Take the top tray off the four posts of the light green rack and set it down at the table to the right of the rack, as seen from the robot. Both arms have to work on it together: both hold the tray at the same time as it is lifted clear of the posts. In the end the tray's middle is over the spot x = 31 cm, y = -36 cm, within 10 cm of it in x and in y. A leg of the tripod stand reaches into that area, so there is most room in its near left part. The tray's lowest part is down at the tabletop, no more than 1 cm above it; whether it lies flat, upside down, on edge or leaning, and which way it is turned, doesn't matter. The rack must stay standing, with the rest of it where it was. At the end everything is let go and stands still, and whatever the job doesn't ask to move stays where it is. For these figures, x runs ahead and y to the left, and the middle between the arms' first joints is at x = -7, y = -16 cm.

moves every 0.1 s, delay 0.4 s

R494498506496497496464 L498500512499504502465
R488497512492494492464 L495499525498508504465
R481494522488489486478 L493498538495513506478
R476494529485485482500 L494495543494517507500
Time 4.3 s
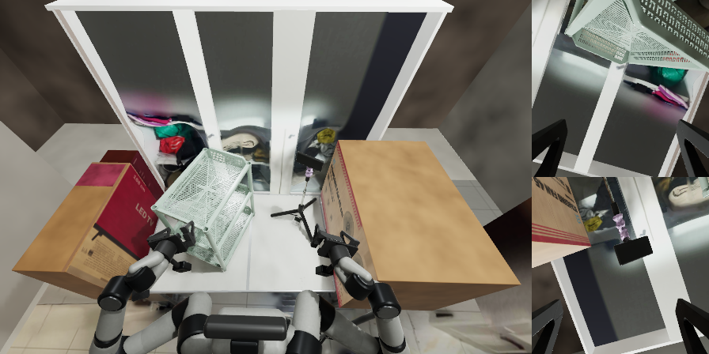C550 R553661332500537593406468513089e591708251 L429662337507539592406534492089e387707254

R476495535483483482500 L494495541491516507500
R477496536483483483500 L496495536489515508500
R480497533483484486500 L498494529488512508500
R482497528483486487500 L499496525486509507500
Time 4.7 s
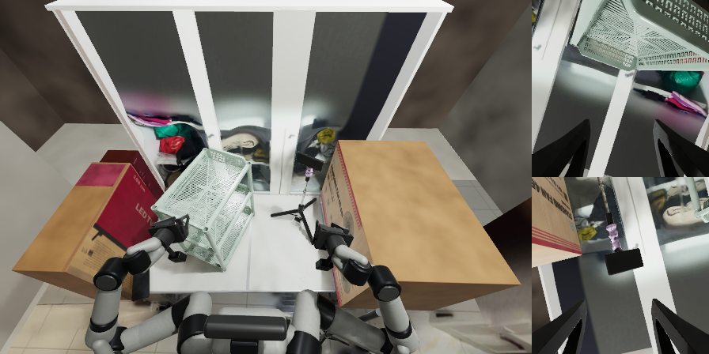C550 R548659340494551586402482503053e594693258 L427663351519546587404528507053e384698261

R487499520483490490500 L500496519485506506500
R489499515483493491500 L502496515485504506500
R493499506483497493500 L502496510485501507500
R497498502484501494500 L502496507485499506500
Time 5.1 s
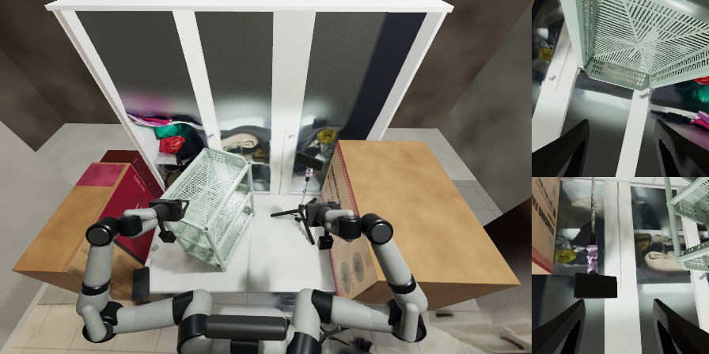C550 R542658355488574566401499483053e592664272 L425662364529564571404521520053e384679275

R499497494485503496500 L501495503485496506500
R501496490486505497500e476457488 L501494500486495506500
R502497483488507499500e478460480 L501493496487494505500
R499496478489508500500 L500493494488493505500e520453493
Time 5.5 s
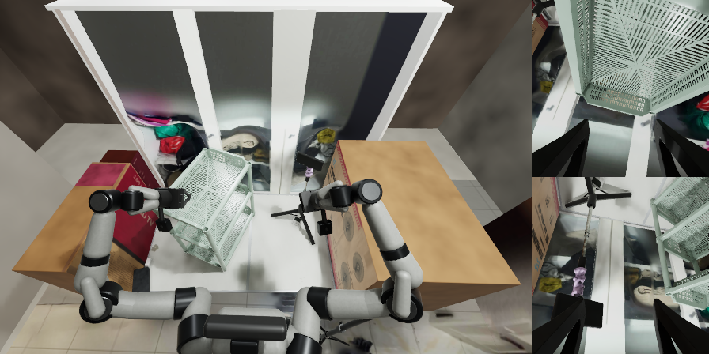C550 R539659357490588547402500479053e584647277 L425663368525579555403519517053e387664282

R498497476490509503500 L498495491488492504500e521454488
R501499476491510504500 L500493487490492504500
R502503476493510506500 L499493484492492503500
R500501476495509507500e497491470 L496497482491491502500e520469483
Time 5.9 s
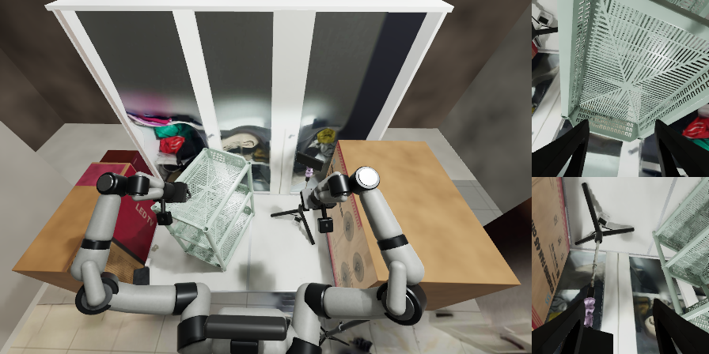C550 R540659350492596528401495491053e577634271 L423664367516592537401516503053e393648282

R497502478498507509500e500495470 L493500480492491500500e518472480
R496502480500507509500 L494496478495492499500
R492503484502504511500 L492497477497493498500
R491505488503502512500 L489500476497492497500
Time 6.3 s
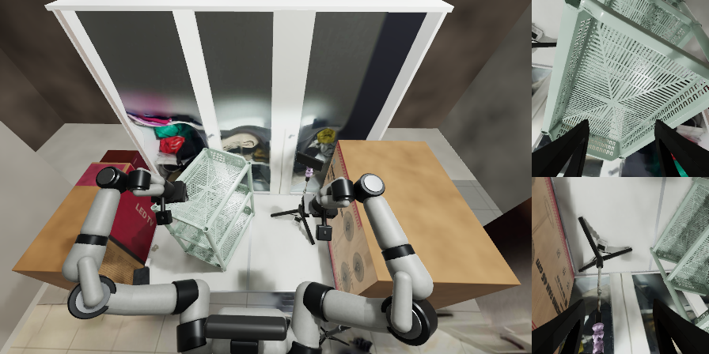C550 R541661342487597519401486505053e576630263 L421664361509596526401512491053e398637277

R487506492505499512500 L489500476499493495500
R486506496507498512500 L487499476501494495500
R483506501508496512500 L485501477504495494500
R482506505509495511500 L487502478505496493500
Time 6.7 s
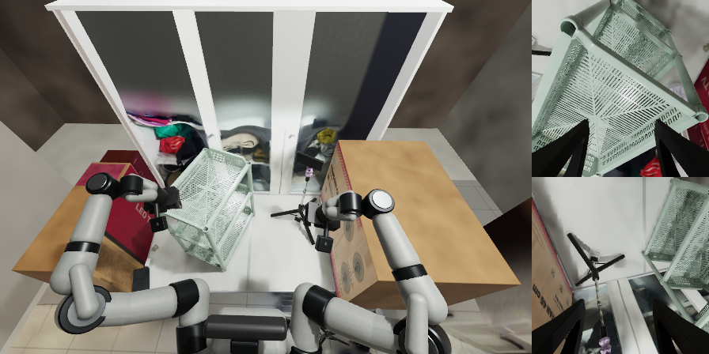C550 R539664336475595521405472512053e578631253 L418664352511597520403515479053e401631268

R479508509508494511500 L487501481506496493500e497507472
R477509513508493510500 L486501484508497494500
R474509517507492508500 L485503488509497493500
R473510519505491507500 L485503492510497493500
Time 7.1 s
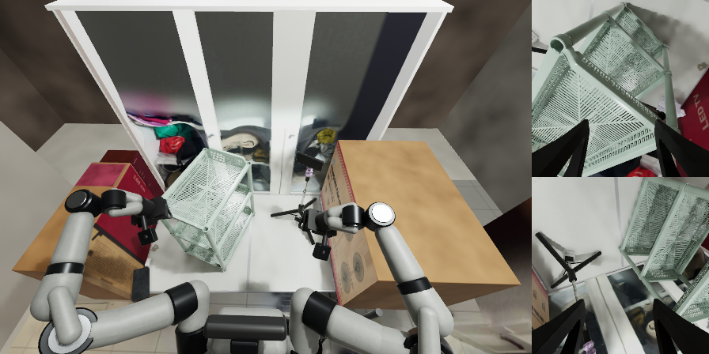C550 R534668336460587529410457504053e582636250 L410667343518596522407524471053e400632258

R470511521503492506500 L486503498510496494500
R469513523501493505500 L487504502510496495500
R467512524497495502500 L488505510509494495500
R464510525494496502500 L488507515509493495500
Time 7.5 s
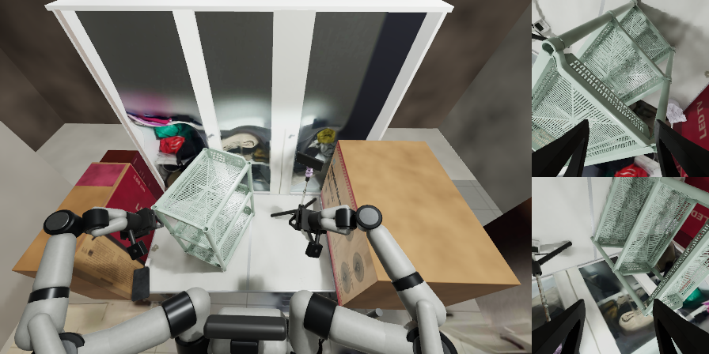C550 R525671343448579534415448490053e587645258 L404670337526591532412536469053e398636249

R458507523491498501500 L491509521507491496500
R456504522491500498500 L491510524505489497500
R452500521488504496500 L493510529502487497500
R450501521486506495500 L496513531498487497500
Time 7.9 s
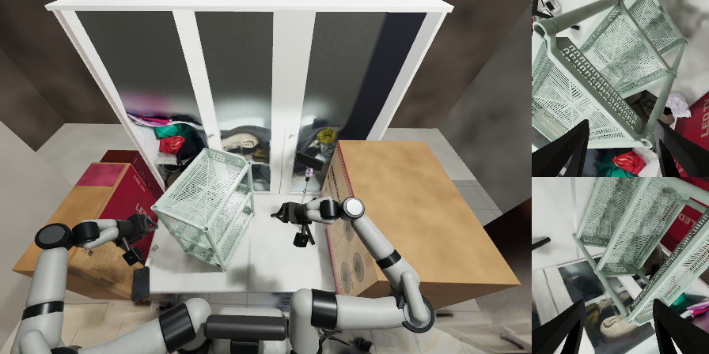C550 R514676353444578529417446486053e591660279 L399674340531584544418547468053e397640245

R445503521484509493500 L498514533493484496500
R441504522483511492500 L500514533489482495500
R438507523486512491500e441480535 L501509528485482495500
R438509524488512491500e437478528 L501508522481482494500
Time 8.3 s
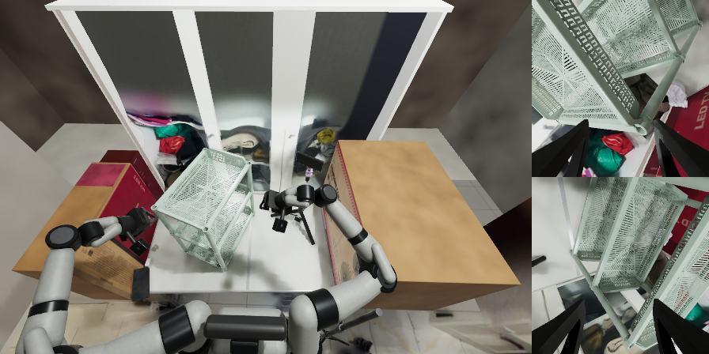C550 R497679364449584517415448502053e580669301 L395678351526581552427552455053e395641247

R444508524494510492500 L500505514480484493500
R448509522497507493500 L497503507481485492500
R463509515499504494500 L498501503486490494500
R473509509499502496500e467484501 L499500501490494496500
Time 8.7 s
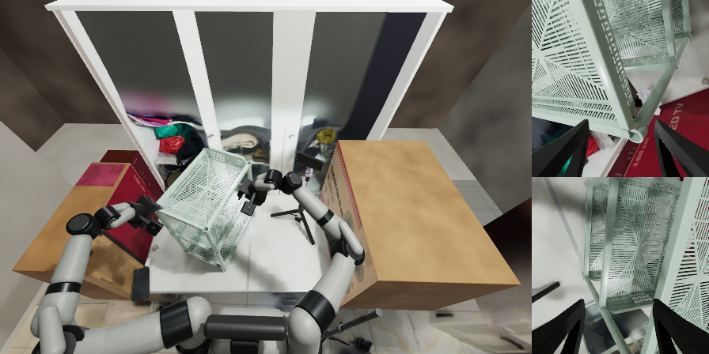C550 R475683376461592505413461530053e560666316 L396681362519589541445544429053e393643256

R489504504e484485497 L499500500494497498500
R497498502 L499500500498498499500
R499498499
hold
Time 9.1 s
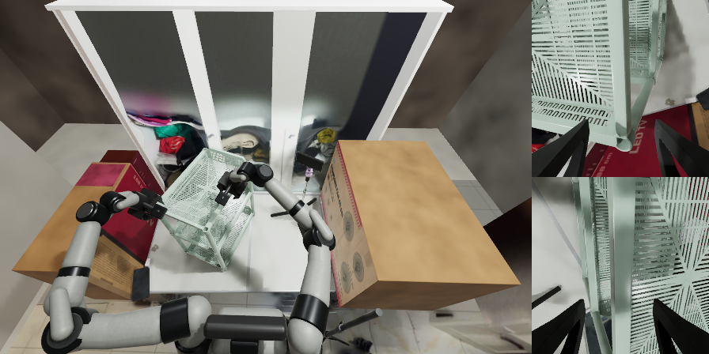C550 R459687384469595506413469538053e542661322 L395682364520595524460530414053e391646264

hold
hold
hold
hold
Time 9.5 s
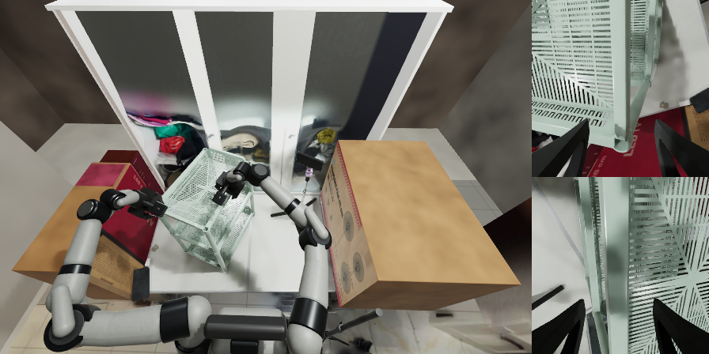C550 R459687384469595506413469538053e540659322 L395682364521595523460530413053e390646265

hold
hold
hold
R498510497 L505511499
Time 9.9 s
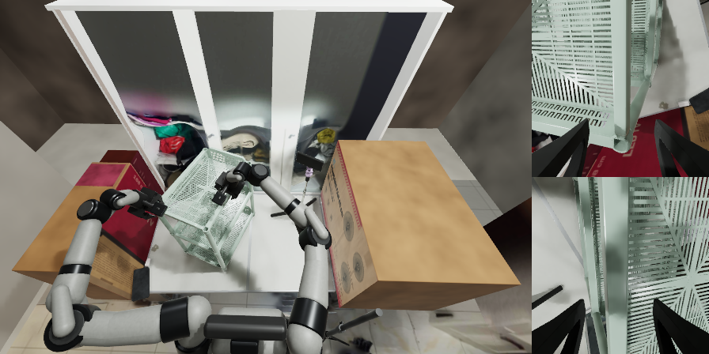C550 R459687384468595506413469538053e540659322 L395682364521595523461530413053e390646265

R497521494 L510523498499499499500
R496529497 L510530501
R497531503e497503500 L505532504
R498524505e495498499 L503522504
R498515503 L504515502
R496501501501500500460 L503508502500501500460
R496500500501500499460 L501506501500501500460
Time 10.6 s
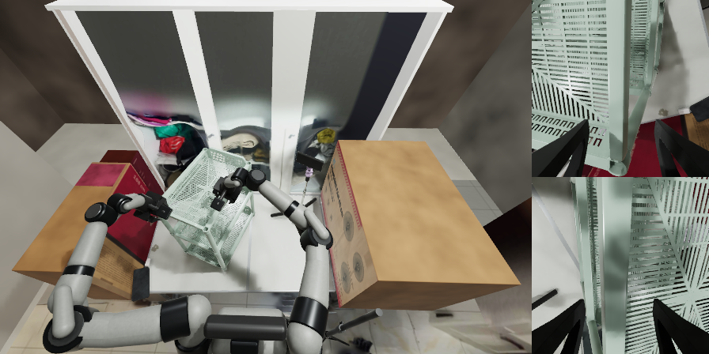C550 R457697383468595506413468537053e541660322 L398691365522595523463530412053e390647264

R498500500500500499460 L501504500500501501461
R499501500500500500480 L500504500500500501482
R500501501500500499480 L500504499499500501489
R501501501500500499480 L501504499499501501489
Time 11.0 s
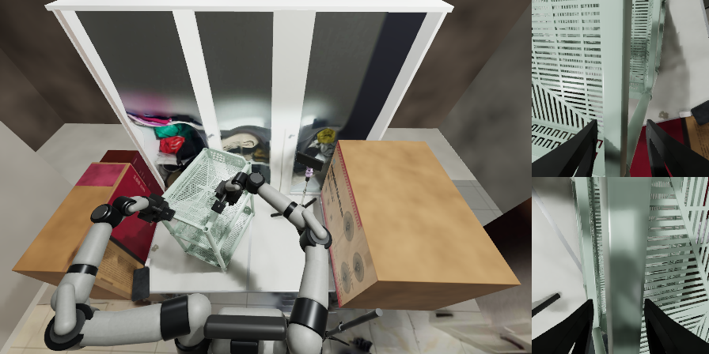C550 R456699383468595506413468537021e540660321 L399693366522595523463530412016e390647265

L501504499499501501489
R500494501 L500496499
R500487501 L500488499
R500475501 L501478499
R499466501 L500471499
R499471501 L500476499
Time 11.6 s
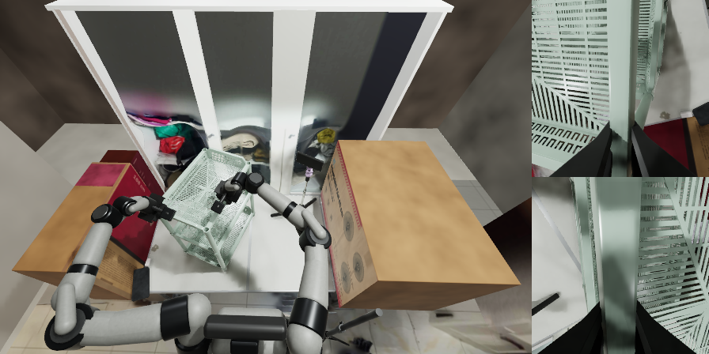C550 R455699383468595506413468537020e540660321 L399693366523595524463531412013e390647265

R499481501e492483493 L500485499
R500493500e495487495 L501495499
R500494501
R500498501
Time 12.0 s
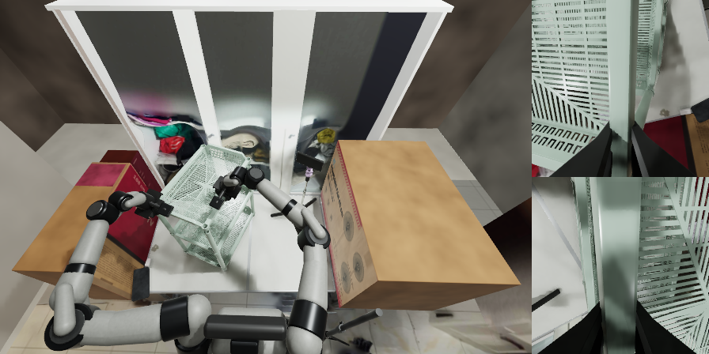C550 R455688383469595507413468537020e538657321 L399683366522595524463531412013e390647265

R500498501
R500499502
R499499502
R499498501
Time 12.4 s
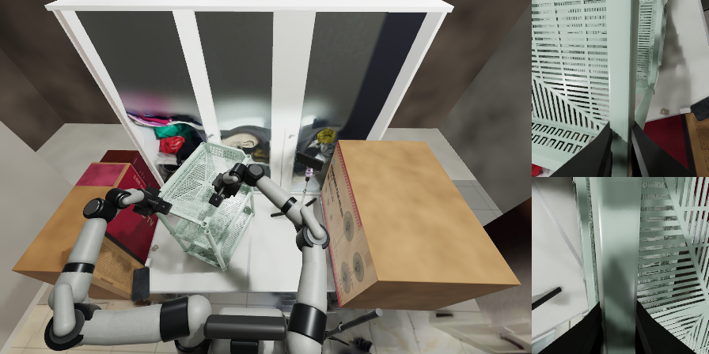C550 R456687383469595506412470537020e537654320 L399682366523595523463530412013e390647265

R499498501
R499498501
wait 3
R508497495 L509498494
R517496489 L517497487
R532493478500501500490 L531494478
R541492470500503500490 L539492472501501499490
R547488464500504500490 L543489470501503499490
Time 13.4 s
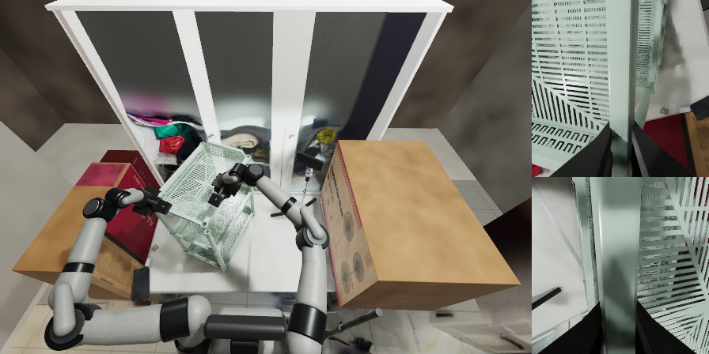C550 R456687382469595506412469537020e540653318 L399682365522595523463530412013e391646263

R548486463500506500490 L542487470500504499490
R548487461499507500490e544477453 L542488471499505499490
R547489460498507500490 L541489472498506498490
R548489461498508499490 L541491474498506498490
